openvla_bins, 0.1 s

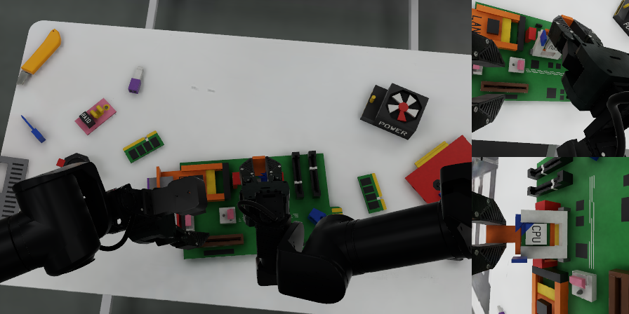R 44 17 1094, -5 -45 89, -100 7 -2, 24. L -67 119 1031, 49 19 85, 15 94 -30, 36. Camera 1158, 0 -31 -95

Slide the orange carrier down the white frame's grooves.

128 129 129 128 128 127 29 128 128 128 128 128 128 91
